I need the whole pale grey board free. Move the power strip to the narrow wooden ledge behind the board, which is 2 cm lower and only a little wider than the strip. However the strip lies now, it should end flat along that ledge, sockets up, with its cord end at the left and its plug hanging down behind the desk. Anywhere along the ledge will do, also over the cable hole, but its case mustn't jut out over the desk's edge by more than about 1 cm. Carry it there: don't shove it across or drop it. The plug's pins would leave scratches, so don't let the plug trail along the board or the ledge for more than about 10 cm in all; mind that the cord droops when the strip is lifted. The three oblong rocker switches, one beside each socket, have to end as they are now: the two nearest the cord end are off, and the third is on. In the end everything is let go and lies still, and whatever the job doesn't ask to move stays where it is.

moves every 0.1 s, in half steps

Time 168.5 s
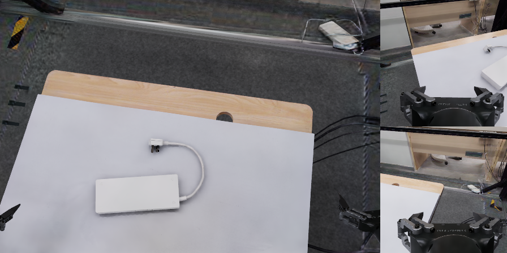C567 R596747319491559580599501511103e587685172 L392749318541560569586499449102e400683189

L509500505e498502504
L532500519500506498500e493506515
L566498538502514496500e485510530
L598494555502522496500e476514546
L624494563501526494500e471516559
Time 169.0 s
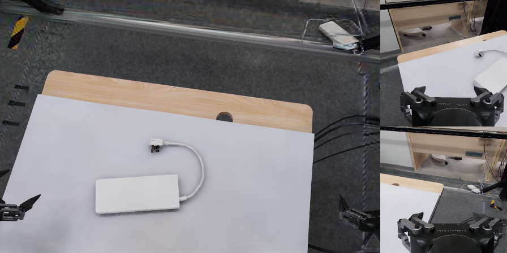C567 R596747319491559580599501511103e587685172 L407749326550558564580497440102e397685195

L643490565502532496500e468516569
L656488556500536498500e465514580
L661486545500538500500e462508586
L659488529498540504500e460502590
L652494512499540508500e461494594
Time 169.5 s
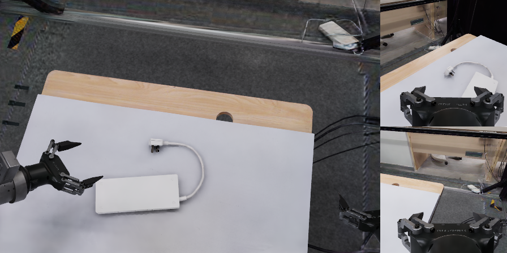C567 R596747319491559580599501511103e587685172 L447747338568559543556496417102e387687217

L636498497499540512500e461486594
L617508479496540516500e461478594
L590514469496536520500e463472592
L563524462496534522500e464464584
L538530456496530524500e467460577
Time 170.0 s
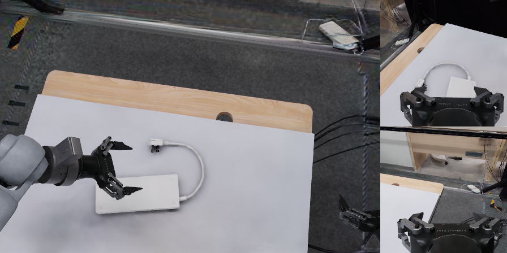C567 R596747319491559580599501511103e587685172 L470751331567572519527500404102e378680239

L514534456496526526500e470458567
L498536456496522524500e473456559
L482532463496518524500e476458548
L475530466496514522500e482462540
L475522472498512516500e485468530
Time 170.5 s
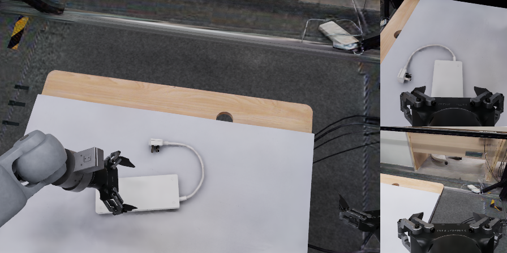C567 R596747319491559580599501511103e587685172 L467760322552585506510500401102e371670252

L478518478497508512500e488476519
L485510489499504508500e493486511
L496502496e496494504
hold
hold
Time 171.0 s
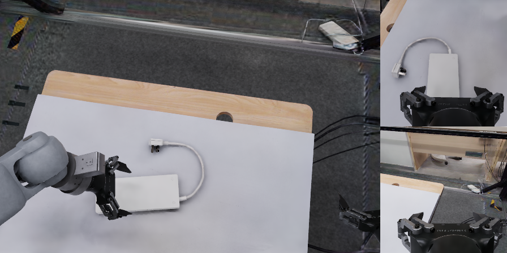C567 R596747319491559580599501511103e587685172 L465762319548588504508500400102e371668255

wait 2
L513524513
L524546522
L524546516498502500500
L515540511
L515536509
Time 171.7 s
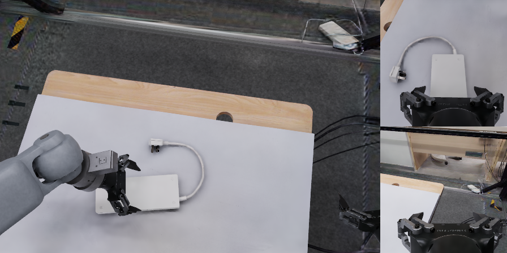C567 R596747319491559580599501511103e587685172 L470770323548588503506500400102e376674258

L516534502
L512528503
L508522503
L506518501
L506514501
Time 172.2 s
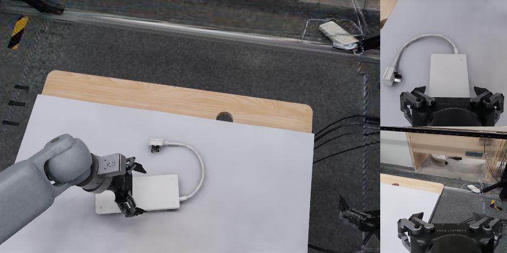C567 R596747319491559580599501511103e587685172 L473776324547588503507500400102e380678259

L506512501
L506512501
L506512501
L506512501
L502508502
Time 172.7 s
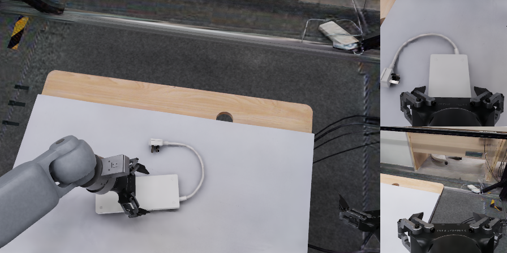C567 R596747319491559580599501511103e587685172 L474778324547588503507500400102e382680260

hold
hold
hold
hold
L502500500500500500460
L502500500500500500460
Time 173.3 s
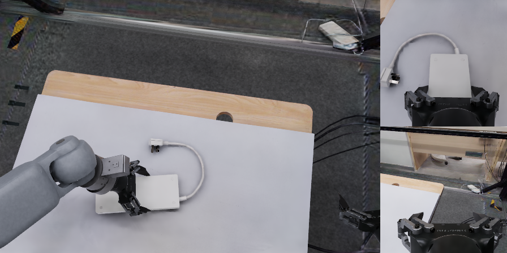C567 R596747319491559580599501511103e587685172 L474779324547588503507500400089e382680260

L500500500500500500460
L500500500500500500460
L500500500500500500460
L500500500500500500460
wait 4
R496496500502498498500 L500482500
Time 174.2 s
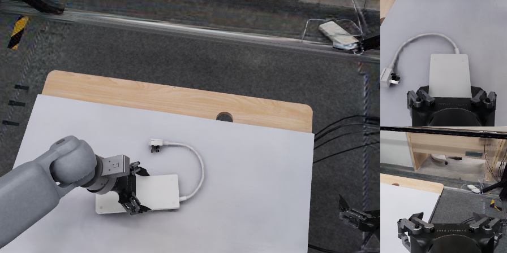C567 R596747320491559580599500511103e587685172 L474779324547588503507500400086e381679259

R490492503506496495500 L500464500
R480488506511492491500 L504428504502494498490
R474484506513490489500 L509400509502488498490
R464478505517488484500 L507384511502484498490
R459472510522486480500 L503378512502480498490
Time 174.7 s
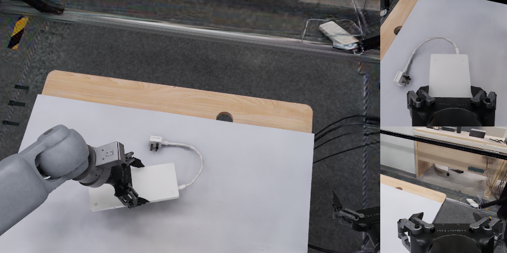C567 R591742322491549587597486518103e587684170 L474759325547588507518498402086e375670259

R453472509524484482500 L489380513504476498490
R455472508524484482500 L471386515504476502490
R457472510524484480500 L456388504502470504490e447314539
R455472510524484480500 L450388503502468504490e460344502
R457472510524484480500 L465392493498470498490
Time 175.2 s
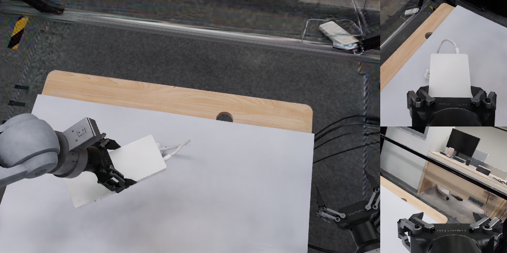C567 R579733325484530594589462527103e586683168 L465730328543588521545499411086e362631269

R459472510524484480500 L473394494493468495490
R461472514524484480500 L496410500485476487490
R461470514526484479500 L513416507476480480490e502428502
R461468514526484481500 L538430519474484476490
R463470514524484482500 L555448525476488478490
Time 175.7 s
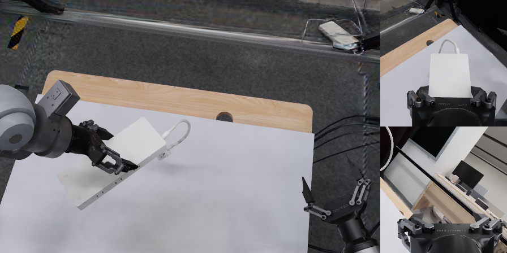C567 R569724328473511596575440527103e586685171 L469711328552584512559474424086e362613270

R465470515526484479500 L574462519476492476490
R465470515526486479500 L586464522477492472490
R465470515526486481500 L590470522477490472490
R465468515526484481500 L593472525477490474490e553474571
R467468517526486479500e528506538 L595472529477492472490e559476573
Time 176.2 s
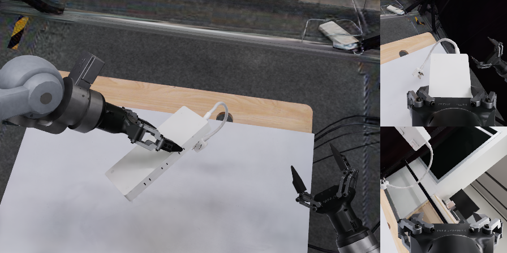C567 R559715332460493592558421519103e587689178 L493702332572570499554443438086e373608287

R469466517528486481500e536502541 L588476534477492474490
R465470513528484479500 L584482538477488474490
R469472517526484479500 L588476542477488472490
R471468517526486479500e539498551 L585476546477488470490
R474466519528488479500e549490554 L583480552479486472490
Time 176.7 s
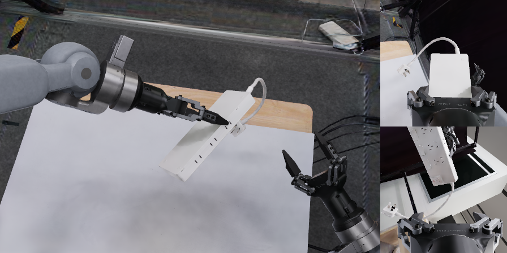C567 R551706335446479582540408503103e594690189 L516697341587549493542420458086e387612302

R469470515526484477500 L580482557479486472490e559532547
R471468517526484479500 L580478557481486470490
R477468516526488481500e538488557 L572482559483484471490
R479470516526490481500e548480558 L567484554483486473490
R481484510519490484500 L552484541488490479490
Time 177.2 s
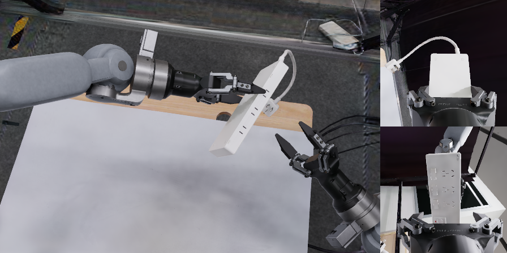C567 R544698339433472568523404484103e603688202 L535694353596526498525406478086e400622311

R489486509511494491500 L535486533493492485490
R496496504506496495500e522484520 L516488521497494492490
Re521484512 L507490507
R502504502 L504488504
L504488502
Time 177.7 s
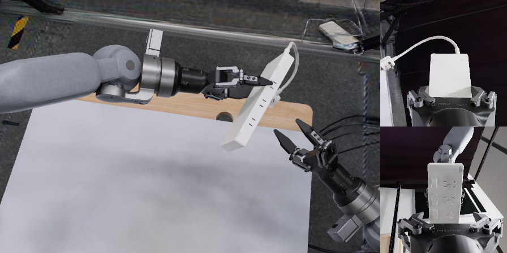C567 R543697339430471566521404481103e606686206 L538694356597523500522404480086e403625313

L504488502
L502492500
L500494500
L500496500
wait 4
R480494518
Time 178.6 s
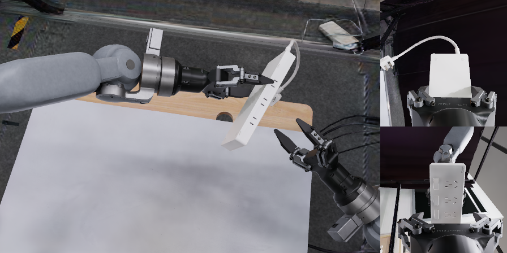C567 R543697339430471566521404481103e606686206 L538692356598522500521404480086e403625313

R465488531498500500500
R464486527e507498531
R472486521e517490533
R474492519
R475490516
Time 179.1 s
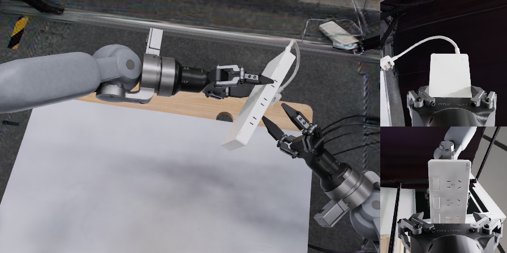C567 R536694347430472566521404482103e607686213 L538692356598522500521404480086e403625313

R479490514
R481492512e510492521
R483492510e516486523
R485496507
R487494507
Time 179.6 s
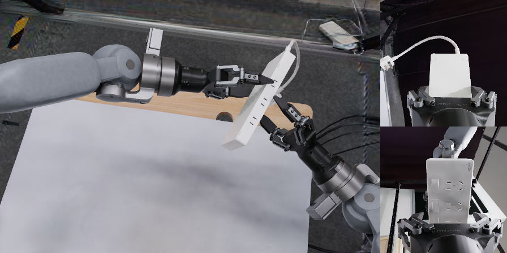C567 R532693350430472566521404482103e608686217 L538692356598522500521404480086e403625313

R487494509
R489496507500498502500
R494498503e509492511
Re511490507
hold
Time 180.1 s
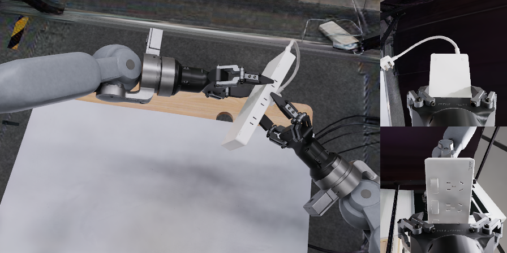C567 R531692351430471565522404482103e608685219 L538692356598522500521404480086e403625313

hold
hold
R498500500500500500460
R498500500500500500460
R498500500500500500460
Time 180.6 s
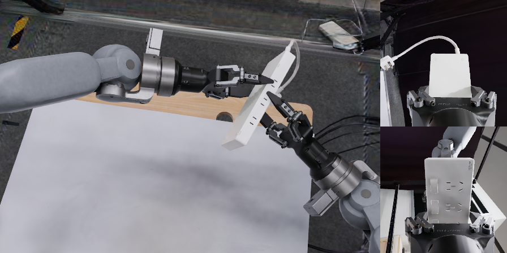C567 R531692351430471565522404482086e608685219 L538692356598522500521404480086e403625313

R498500500500500500460
R498500500500500500460
R498500500500500500460
hold
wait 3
L500500500500500500517
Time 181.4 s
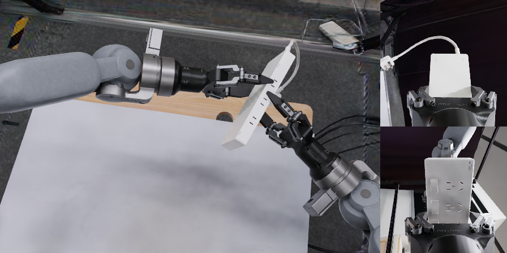C567 R531692351430471565522404481086e608685219 L538692356598522500521404480086e403625313

L500500500500500500517
L500500500500500500515
R504496500 L500504500500500500505
R504496500 L498508500
R504496500 L498508500
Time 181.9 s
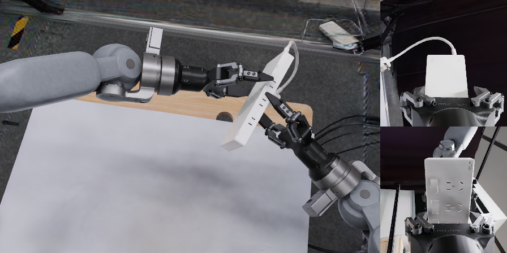C567 R531693351430472565522404482086e608685219 L538691356598520500520404480102e403625313

R502496500 L498508500
L500506498
L500504500
L476498500
L452492501
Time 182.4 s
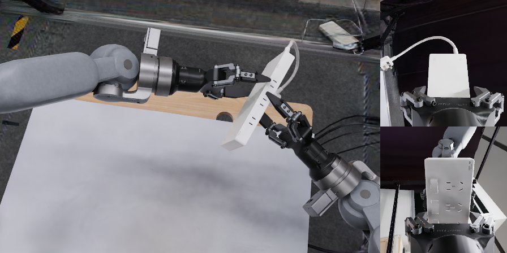C567 R531693351430472565522404482086e609685219 L535692356598521500521404480102e401625311

R514504495500498496490 L418482502
R527510487499496494490 L399474497
R532514495502492484490e538462517 L396474500
R526516504504486474490e541454534 L403476497
R517510512507482467490 L431480496
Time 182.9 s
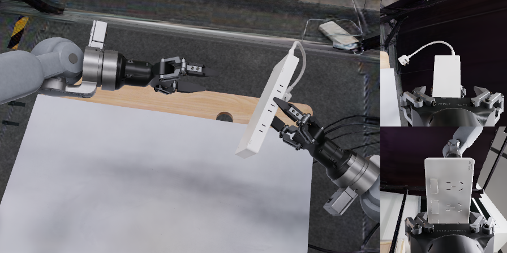C567 R536696349421481558510402481086e615678223 L511687357598521501521404480102e387620303

R512508517509484467490 L452486499
R506506522509484467490 L480492496
R504506524511484467490e524456558 L492496499
R505504528511484467490e524450562 Le509482507
R505508528511484467490 Le513478509
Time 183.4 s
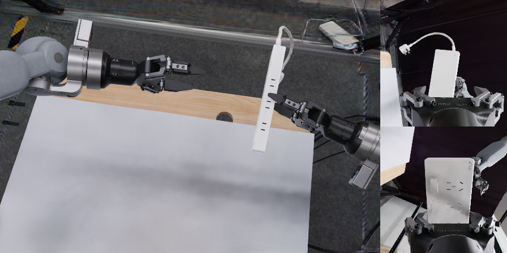C567 R536698353410503544483405472086e620669235 L506685356598521501521404480102e384618301

R505506530511486467490
R503506532511486467490e509456557
R503506534511486469490e508448564
R507508533511484467490 Le513480509
R508512537509486465490 Le515476511
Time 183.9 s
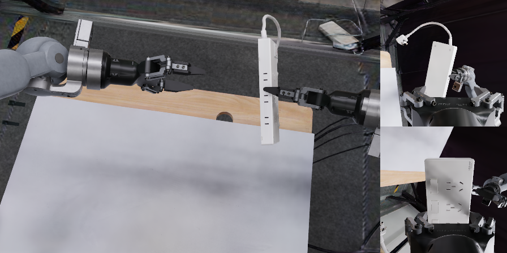C567 R537702360409527532461417460086e621659249 L506685356598521500520404480102e385615302

R502508540509486467490
R504508540511486467490e492442565
R504508540509486467490e492434567
R508510539509484465490 Le515480511
R508512539509484465490 Le517478512
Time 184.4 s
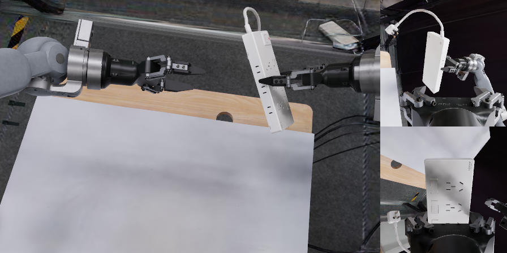C567 R539706368418553522445436447086e618647265 L506685356598521500520404480102e387613303

R508512541507486467490
R508510541507486467490e470434563
R508512541509484465490e468428563
R512512541511484463490
R512512539509484465490 Le517482510
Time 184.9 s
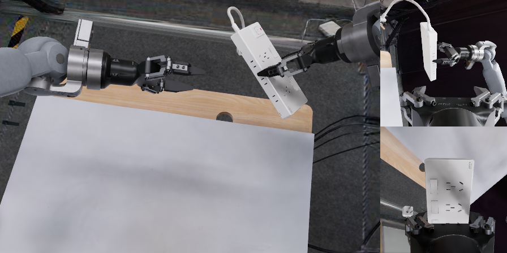C567 R541710377435574516437459434086e610634279 L506685356598521500520404480102e388612303

R510512537509484467490 Le517482510
R510510539511484467490e452446547
R510510539511484467490e452444545
R514512539513482465490
R516512539513482467490
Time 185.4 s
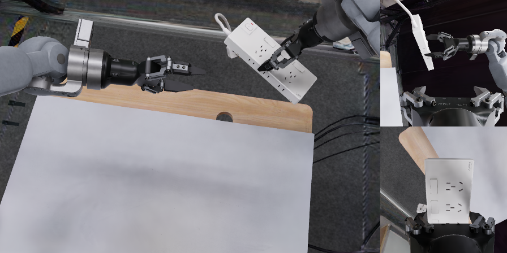C567 R543714385457589514440484422086e598624290 L506685356598521500521404480102e390610304

R513514535513482469490 Le513486507
R512514537515482468490 Le515486509
R511526535515480470490e456476524
R511536535517480470490e456482522
R517566529515482472490
